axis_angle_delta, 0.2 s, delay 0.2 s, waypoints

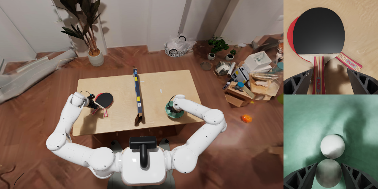R 428 -304 49, 11 -3 -99, -13 -99 2, 38. L 490 372 132, 30 -27 -92, -63 -78 3, 51. Camera -89 20 1301, 50 -3 -87, -4 -100 1

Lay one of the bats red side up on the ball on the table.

right position: 0.1 0.1 6.7; rotation: 0.09 -0.65 0.76 0.9; gripper: 3.2
left position: 1.0 1.1 1.5; rotation: -0.06 -0.02 -1.00 6.9; gripper: 5.0
